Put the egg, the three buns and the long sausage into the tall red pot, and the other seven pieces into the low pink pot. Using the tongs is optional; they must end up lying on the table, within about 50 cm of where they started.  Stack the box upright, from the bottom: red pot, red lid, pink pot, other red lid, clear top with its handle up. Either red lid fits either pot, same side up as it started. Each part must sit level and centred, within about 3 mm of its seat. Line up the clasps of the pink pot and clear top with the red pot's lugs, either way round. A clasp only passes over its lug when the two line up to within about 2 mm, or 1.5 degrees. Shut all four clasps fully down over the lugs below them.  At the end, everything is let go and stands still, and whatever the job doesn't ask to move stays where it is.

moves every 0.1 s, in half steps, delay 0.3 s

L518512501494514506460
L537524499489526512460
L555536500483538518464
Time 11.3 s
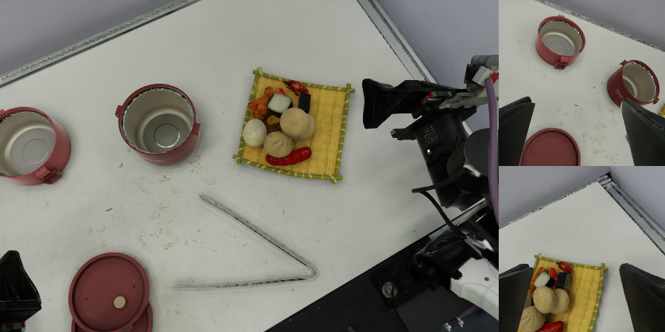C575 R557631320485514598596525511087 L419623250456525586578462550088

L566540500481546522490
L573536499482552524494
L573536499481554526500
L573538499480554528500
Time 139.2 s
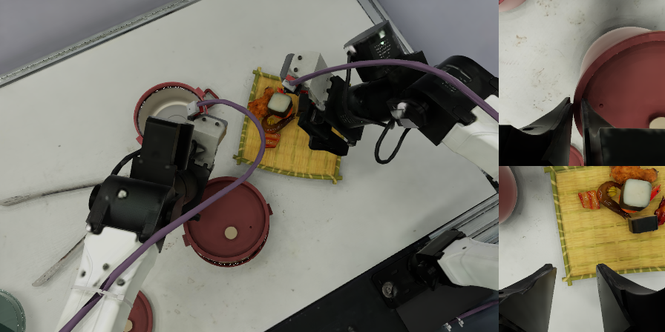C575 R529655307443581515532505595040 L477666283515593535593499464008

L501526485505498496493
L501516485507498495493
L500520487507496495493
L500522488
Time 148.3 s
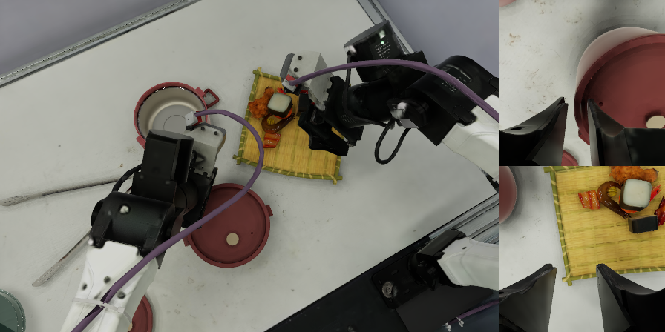C575 R529655307443581515532505595040 L477669281516591537594498466019

L497440496
L497408501
L496390500
L485426490
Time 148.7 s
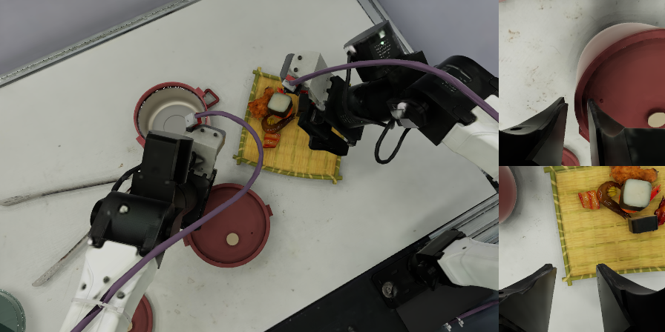C575 R529655307443581515532505595040 L477668280515592536594498465019

L476466478493500501500
L472500471490500501500
L476502473493500501500
L483498477
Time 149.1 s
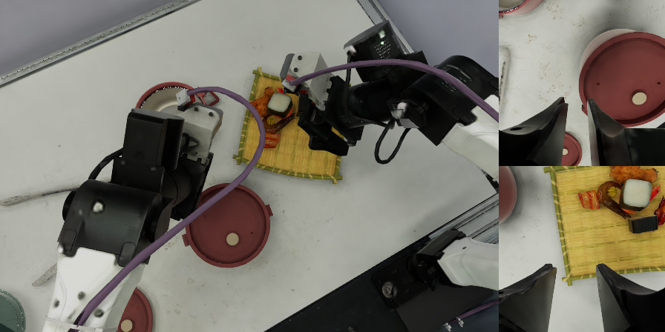C575 R529655307443581515532505595040 L476653283516590540594499465019

L488492480
L487486482
L490482481
L495480484
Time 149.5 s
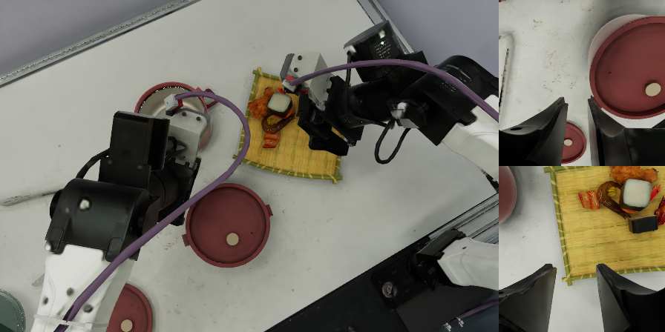C575 R529655307443581515532505595040 L472655280513593535594499467019

L502478488505504496500
L507480490503504495500
L508482489503504495500
L508482489503502495500
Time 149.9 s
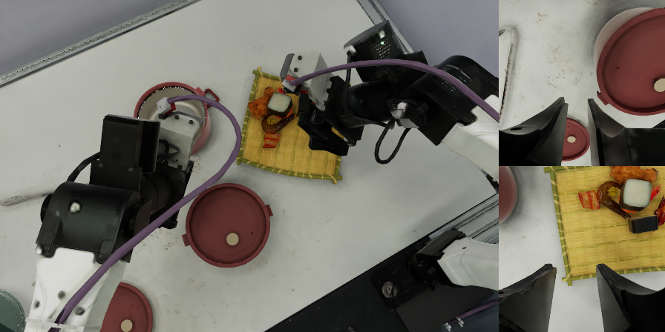C575 R529655307443581515532505595040 L469655279512593535594500467019

L507482490503502495500
L507484492
L506488494
L505496496
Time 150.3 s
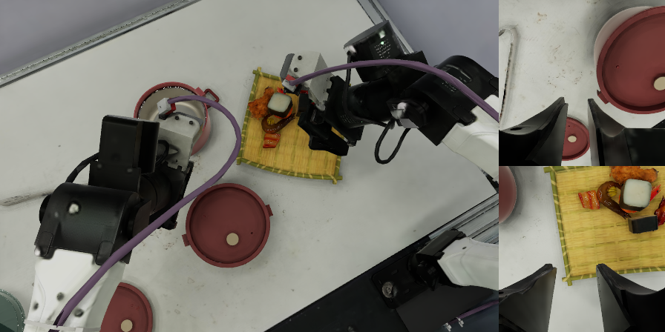C575 R529655307443581515532505595040 L469655279513593535594500466019

hold
hold
hold
hold
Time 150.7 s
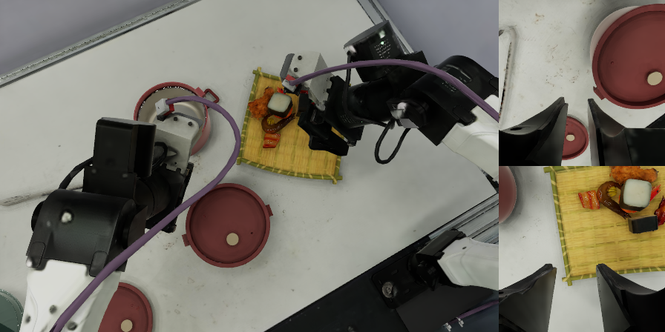C575 R529655307443581515532505595040 L470653278515592536594498465019

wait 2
R470506500501488503500 L494502490506510494500
R443512501500474504500 L485502481514522487500
R417520502501462507500 L481498476521532482500
R397516505503454511500 L479482489532536479500
R410506506506462515500 L492476507533532481500
R409500505507460517500 L497480510533536481500
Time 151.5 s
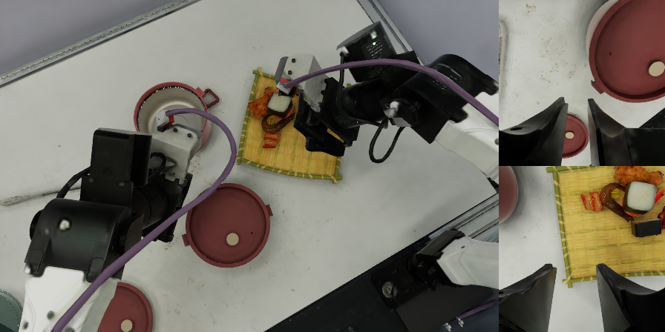C575 R527657307444582511527506596040 L469656273519592533592495462019

R406498506508458518500 L496488507531538480500
R413498505507462517500 L495494504526534482500
R408504502505458516500 L493488501528534481500
R410506499503456515500 L496484500531538480500
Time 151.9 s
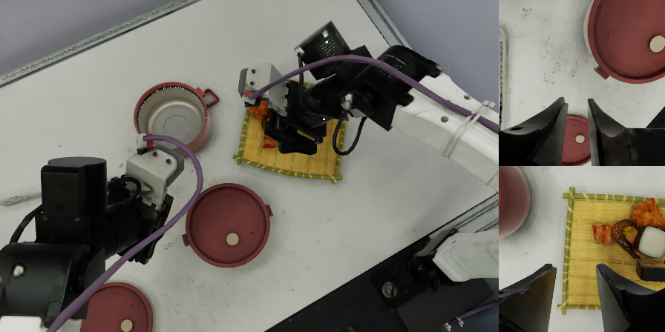C575 R515661308441581500509507599040 L465654270532586539586491450019

R416502500504460514500 L498486499528536481500
R414506494502458513500 L496486495528536481500
R415510488500456512500 L497486494529540480500
R427506488499460511500 L499488493528536481500
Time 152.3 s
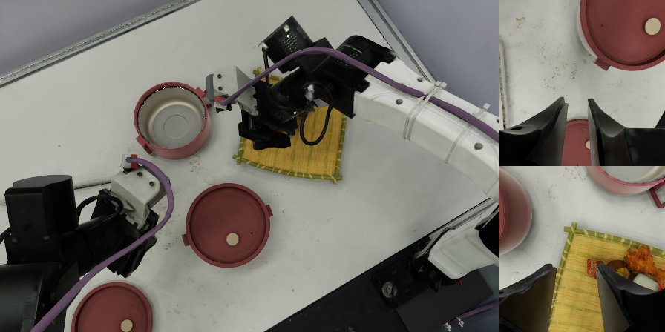C575 R502663309438578490490505599040 L463655267544580541578489438019

R426512485499460511500 L497488489527536480500
R434514480496460507500 L500488484525536479500
R433510482498460508500 L501488482522536480500
R454506480497470505500 L506492485516528484500
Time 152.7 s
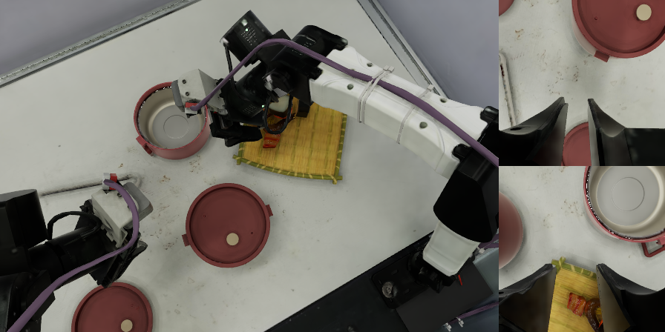C575 R490665311437575480472502596040 L460654265556571542568490427019

R468508476494474503500 L507496483514526483500
R474504477494476503500 L507498483512526482500
R467502482494478503500 L503502481511524481500
R470508479494480503500 L502506483508522481500
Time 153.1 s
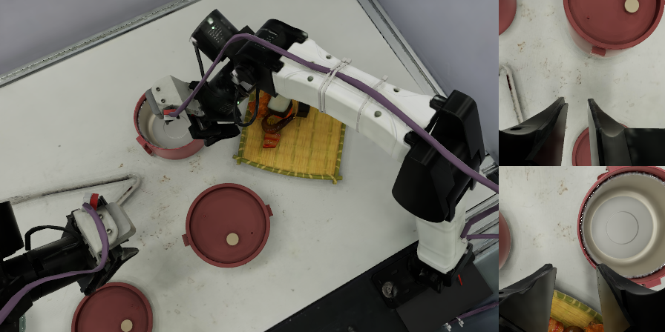C575 R480668311438574472458499591040 L458652263565564542558495419019

R479510475493482501500 L506506485505520482500
R488506475491486500500 L507502490503516486500
R493498480493488501500 L506500489504516484500
R497496480493492501500 L503496490507518483500
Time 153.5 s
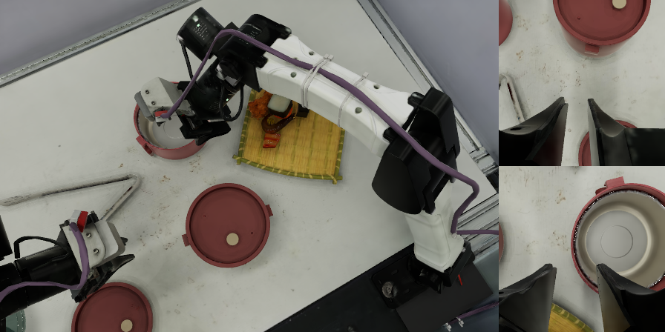C575 R475668312439573468451498587040 L457652261571558539550498413019

R498498478493494501500 L500494488509520480500
R498500478491494500500 L499492490511520481500
R497500480491494500500 L503488495510516482500
R498500483493496501500 L507484499508510486500
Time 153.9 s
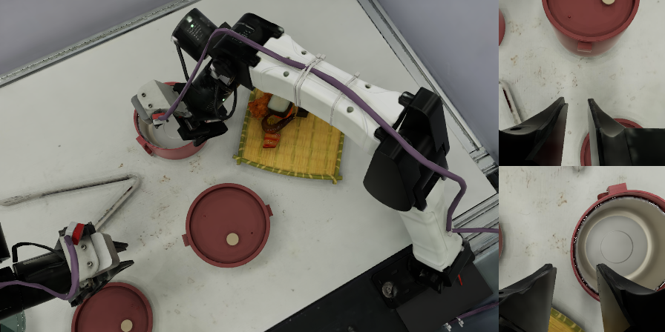C575 R474669312440573466448498585040 L456653259575555536544499410019

R498500487 L508484502504506489500
R501500494 L505484507501502489500
R502502496 L505484507501502489500
R503502499 L504486509501500489500
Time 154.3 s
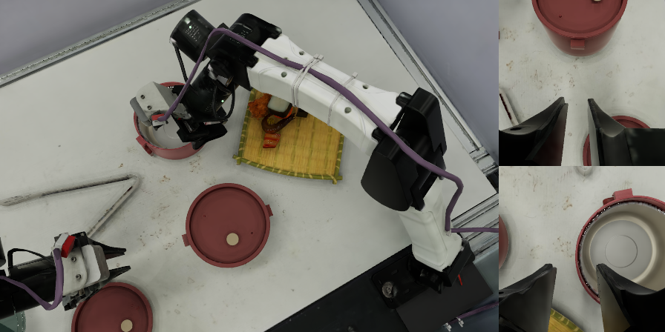C575 R474668310441572463446500584040 L456654257579552532537500407019

R503502499 L503490506499500490500
R503504499 L503496504498498492500
R503504499
R504504500
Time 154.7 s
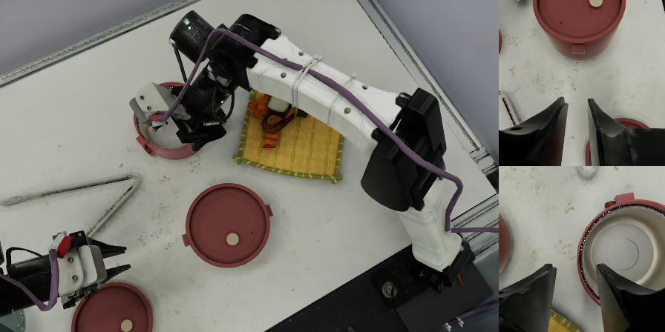C575 R474668309441571462446500584040 L456652258581549532536501407019

hold
hold
R498494504
R498494504
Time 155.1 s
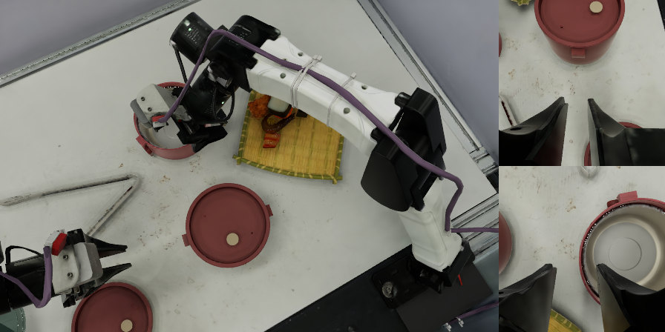C575 R474669309441571461446501584040 L457652258582547532536499407020

R498494504
R498494504
R498494504
R498494504
R498494504
R498494504
R499494502
R499494502
R499496502
R499496502
R499496502
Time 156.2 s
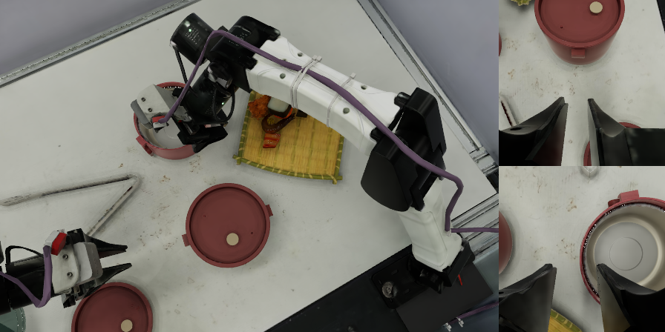C575 R474669309441571461446501584040 L457652258582547532537499407020

R494516503502498501500
R488536505503494504500
R485552506503494504500
R487568502500492500500
R492576498498494499500
R495580497497494496500
R498572495496494495500
R498556495497496496500
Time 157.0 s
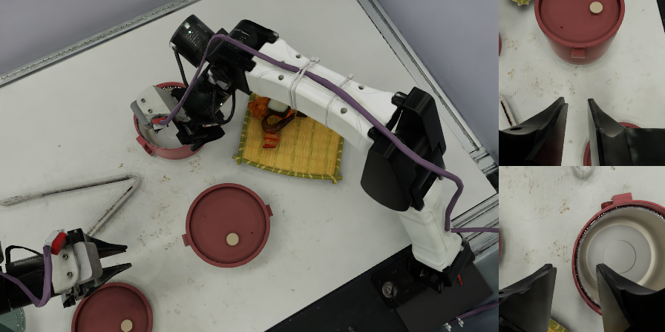C575 R472671310439570463445497584040 L457652258582547532537499407020

R498546495497496496500
R499542493496496495500
R501536494496496495500
R501534494496496495500
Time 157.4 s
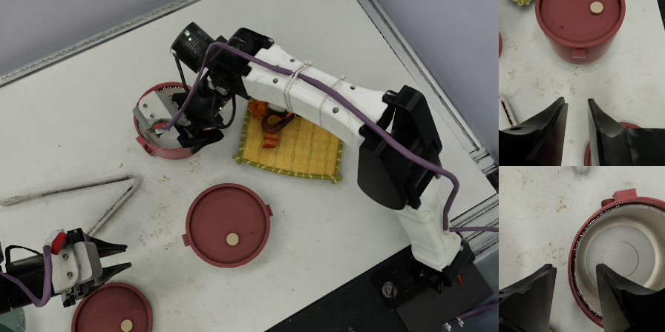C575 R472676310440570462445497583040 L457652258582547532537499407020

R501532494496496495460
R501522494496498498460
R499510493498498499474
R503506495496500498493
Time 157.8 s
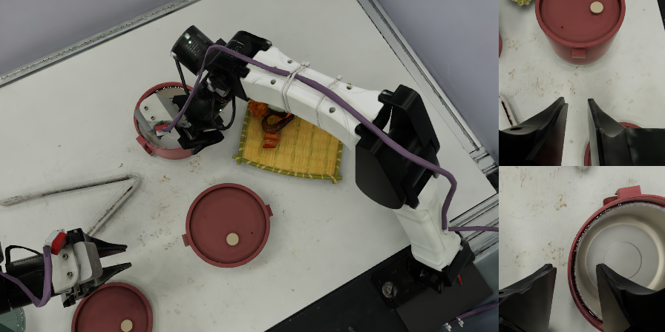C575 R472679310441571462444498583033 L457652258582547532537499407020

R506506494496500498493
R506506494496500498493
R506480494
R505454496
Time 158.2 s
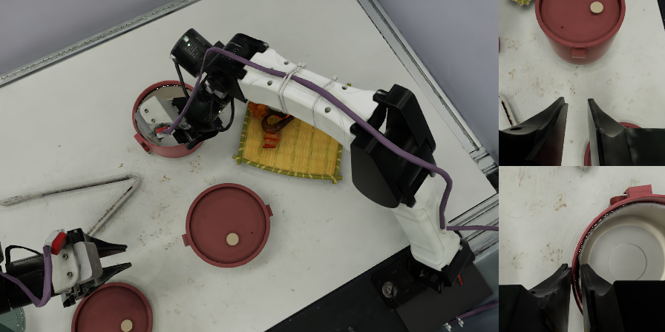C575 R471680310441570461443497582008 L457652258582547532537499407020

R507424492
R506398489496502498493
R510366478501506503493
R513344468503508506493
R524326452507512508493
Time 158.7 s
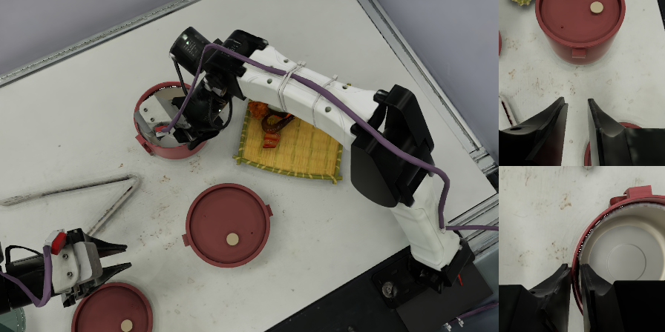C575 R473678309443571459443501582008 L457652258582547532537499407020

R519334465511512513493
R509352487515510518493
R517346482517512518493
R529376468514516512493
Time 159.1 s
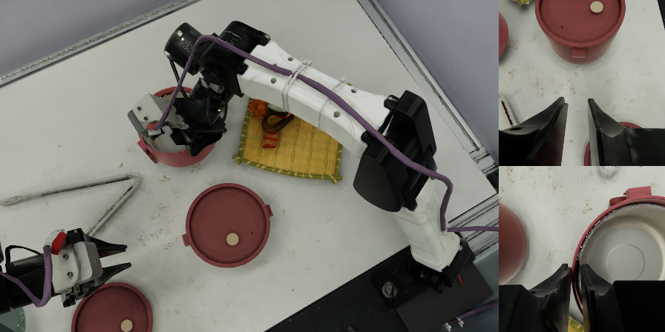C575 R475669303446573457445509583008 L456652258582547532537499407020

R539386449515520510493
R545384434516520513493
R525394459517516518493
R515408467520520522493
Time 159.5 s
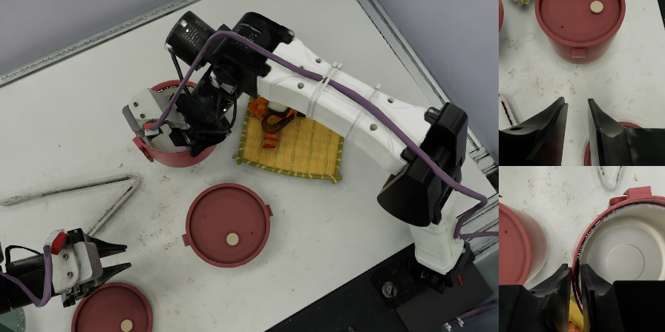C575 R478656298444573460449507586008 L456652258582547532537499407020

R517434468520522522493
R529454454518526517493
R518444462517522518493
R509428466521524525493
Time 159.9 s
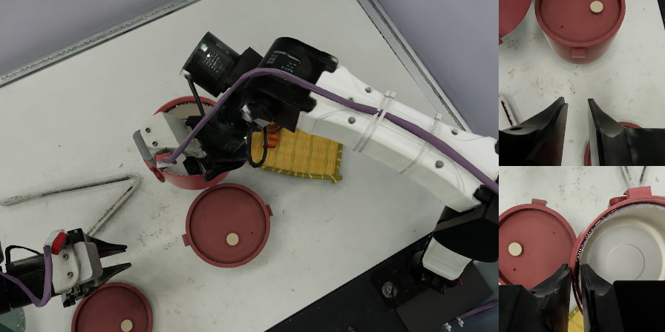C575 R485649286442574464454507588008 L456652258582547532537499407020

R507428470521526528493
R519440460521528525493
R513440468519524524493
R508446473518526526493
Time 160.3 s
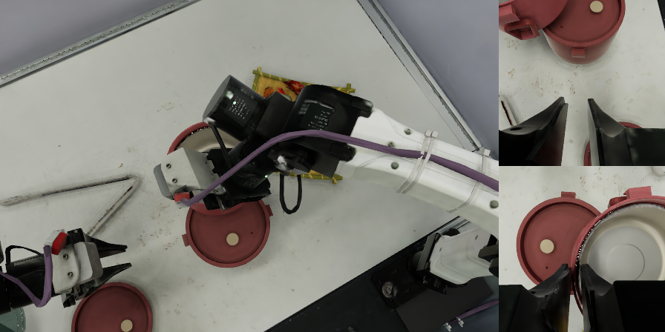C575 R492650275442576469460507591008 L456652258582547532537499407020

R504454480518528526493
R507466479517528523493
R504462480516526525493
R491454495515524526493
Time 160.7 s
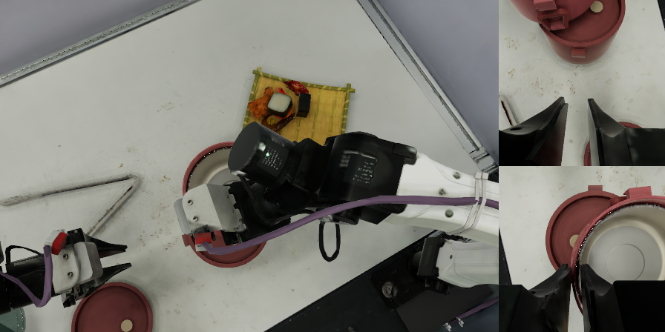C575 R499649265440576476466504594008 L456652258582547532537499407020

R486454504514522528493
R482454508513520526493
R481456510513518526493
R484456509512516525493
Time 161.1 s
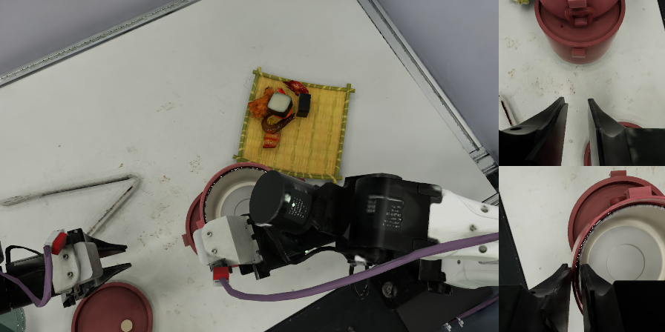C575 R504652257440578481472502596008 L456652258582547532537499407020

R484458509512516525493
R486458508510514524493
R487460507510514524493
R486460508510514524493
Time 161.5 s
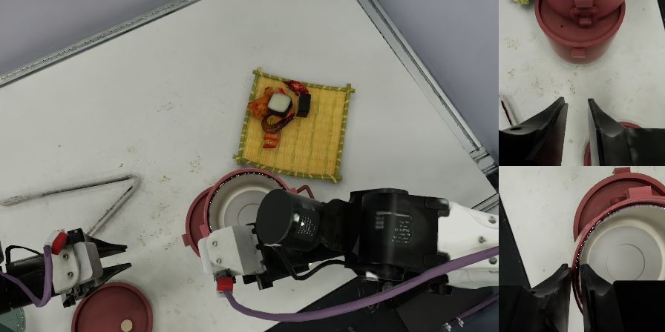C575 R505653255438577485475499597008 L456652258582547532537499407020

R484458512508514523493
R482456517507512520493
R478456520507512520493
R478456520507510520493
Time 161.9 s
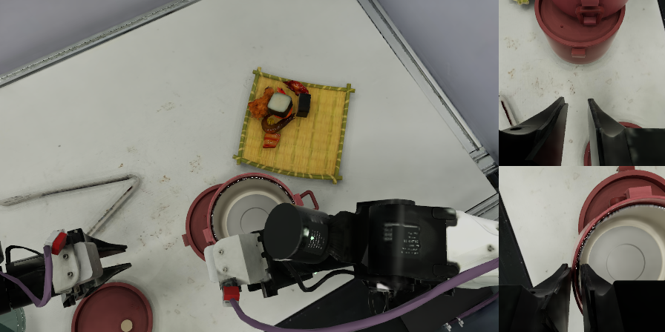C575 R506654253437577487477498597008 L456652258582547532537499407020

R478456520507510520493
R481458519507508520493
R480460516508506518493
R483466511506504515493
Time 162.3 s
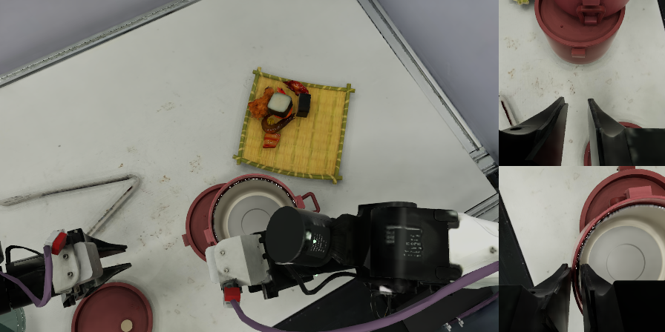C575 R506653253437576488479498598008 L456652258582547532537499407020

R487478507504502509493
R491486504
R493488501
R494490499
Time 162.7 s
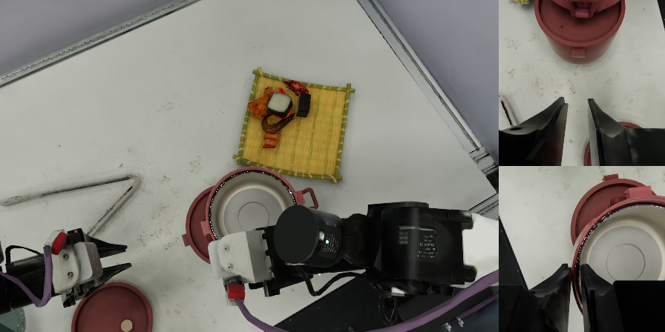C575 R504650255432573492482494598008 L456652258582547532537499407020

R496496500
hold
R501504498
R501506498
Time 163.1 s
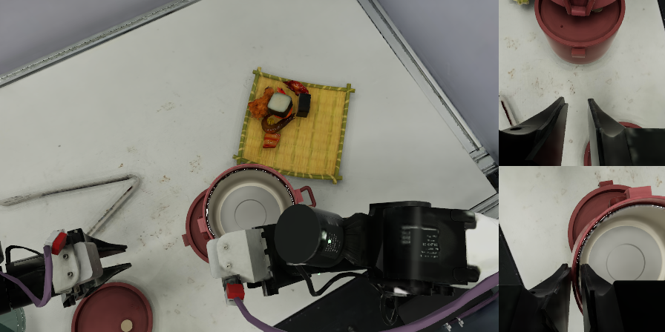C575 R503648256430571493483493598008 L456652258582547532537499407020

R501506498
R501504498
R501504498
R501504498
R501504498
R501504498
R501504498
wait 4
R489508496497498501493 L514512508503502495500
R479512493497496501493 L526522514505504491500
R473514492497494501493 L535526519507504488500
R473510492498494504493 L533516523508502486500
R473504490497494505493 L533508527510502482500
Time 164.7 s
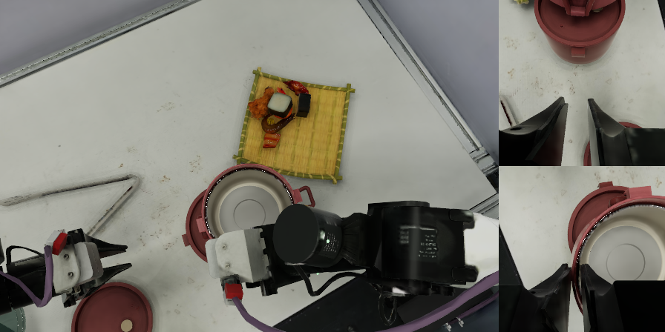C575 R503649256430571493483493598008 L457653258582547532537499407020

R473498490498494508493 L529504527510500482500
R475498491499494506493 L528502524510502482500
R475498491499494506493 L529502522507502483500
R477498492499494506493 L527500522507502483500
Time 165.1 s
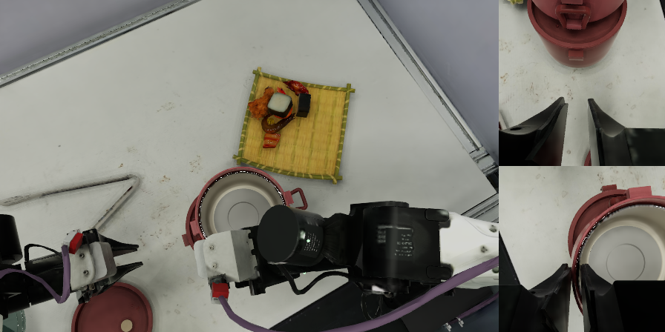C575 R500652255432572491482494598008 L460658259584545532536499407020

R477496492499494506493 L528504520504502484500
R477494492499494506493 L529506518504502484500
R481492492499494506493 L524502515503502486500
R485490494499496506493 L520498513502502488500
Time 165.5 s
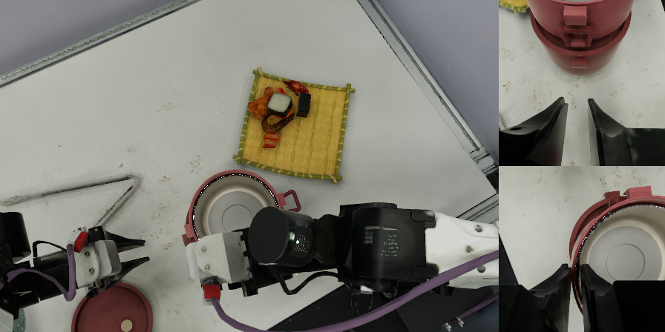C575 R498653254432572490480495598008 L462659261585541533536501407020

R489488494499496506493 L516494513502502488500
R491488495501496507493 L515494510501502489500
R491488495501496507493 L516494509501502489500
R491490495499496506493 L514494508500502488500
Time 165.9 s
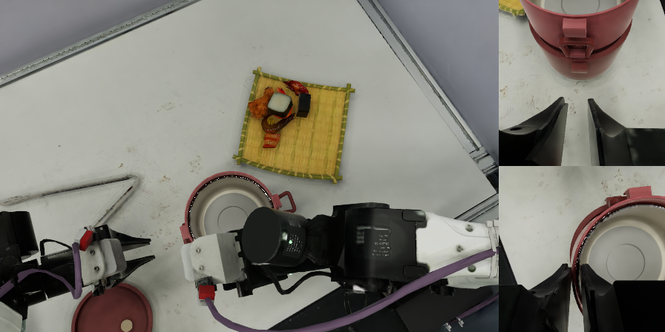C575 R496654254432572489480496598008 L463660261586539533536500407020

R493490496500496504493 L512496507499502490500
R495492497 L507500504499502493500
R498494499 L503498504
L501496503
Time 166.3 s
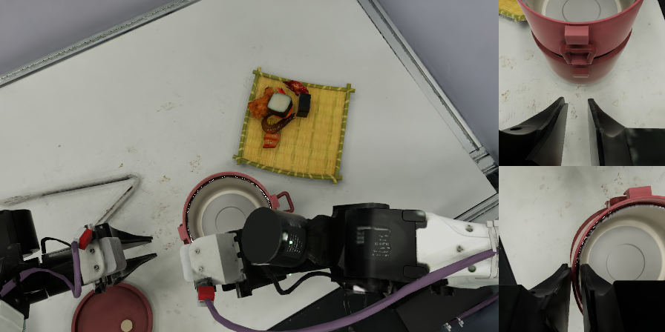C575 R496653254431571488479496598008 L464660262587537533535500406020

L501496503
hold
hold
hold
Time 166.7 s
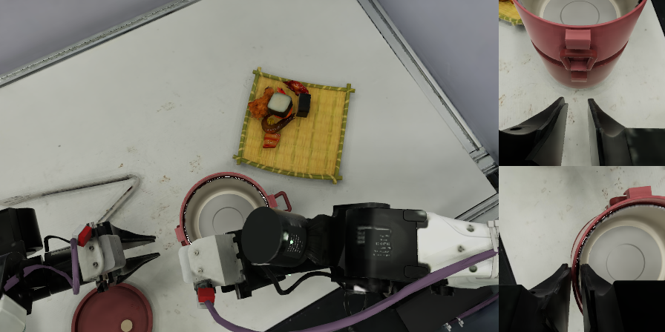C575 R495652253430570488478495597008 L465660262588535532535498406020

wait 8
L519492508500500500534
L535488515500502500534
L546486516500502500524
L543488512
L532494508
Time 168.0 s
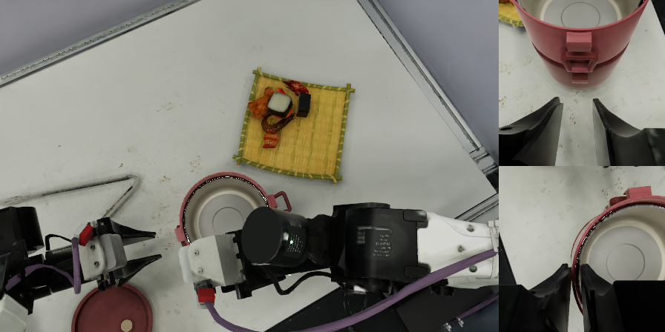C575 R495652253430570488478495597008 L466660263588534532534499406041

L523504503495494502500
L515510501495494502500
L511514501495494502500
L511516501495494504500
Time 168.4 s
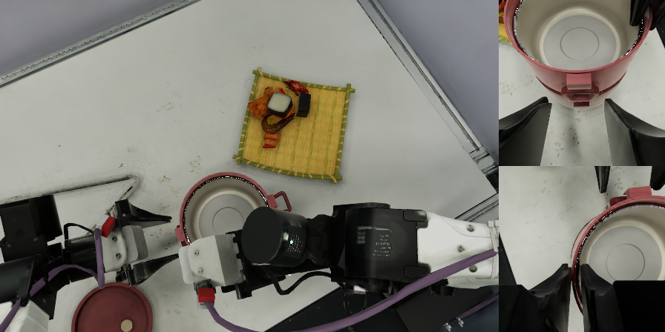C575 R495652253430570488478495597008 L474657266589533530531501405053

L511516501495496504500
L513516500495496504500
L507514499495494504500
L501516498495494504500
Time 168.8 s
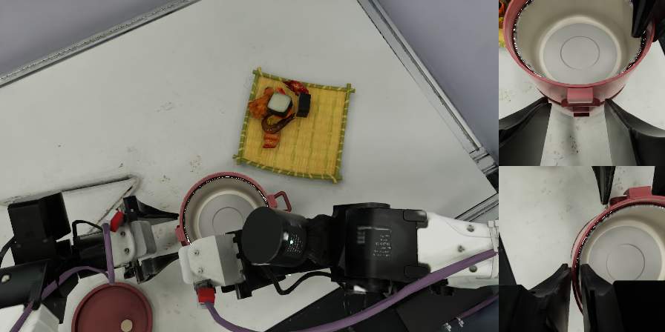C575 R495652253430570488478495597008 L476657267590532530532500405053

L497514496497494505500
R496498500 L496512495499496506500
R496498498 L496512495499496506500
R496498498 L494512494499496506500
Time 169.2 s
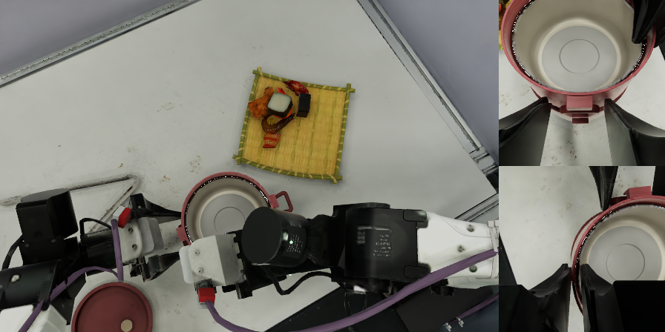C575 R495653254431571488478495597008 L478657267590533530532498405053

L494510494500496504495
L496508495498498504495
L496506498499498502493
L497504501497500501493
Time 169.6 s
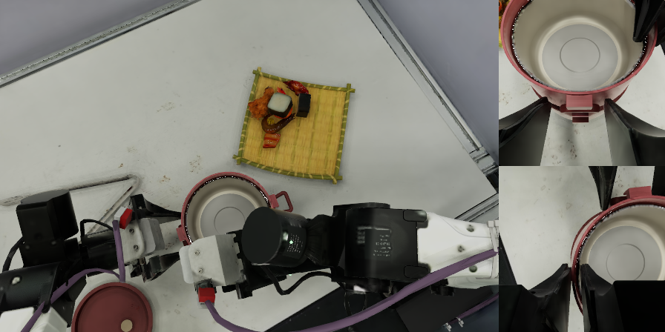C575 R495653254431571488478495597008 L478658267589534530533499406053

L498502499498500499493
L498502499498500499493
L498502499498500499493
L498502499498500499493
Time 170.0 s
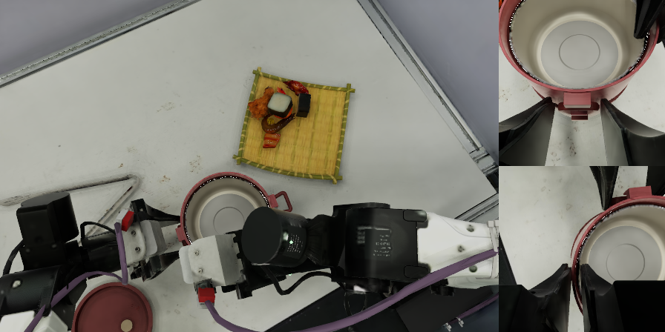C575 R495653254430571488478495597008 L478658267588535531533499406044

L500500500498500499493
L501500498498500499495
L501500498498500499495
L500500500498500499506
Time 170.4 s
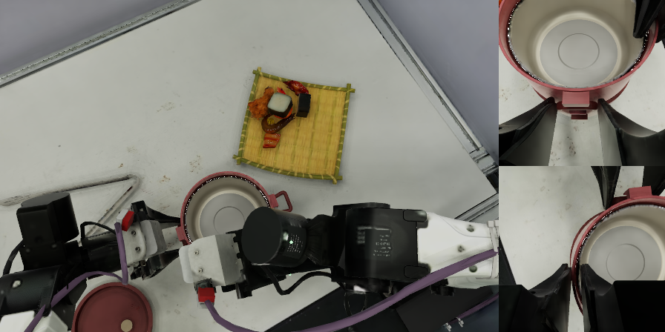C575 R495653254430571488478495597008 L478658267588535531534499406040

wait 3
L492502498
L482502495
L477506492
L472510494
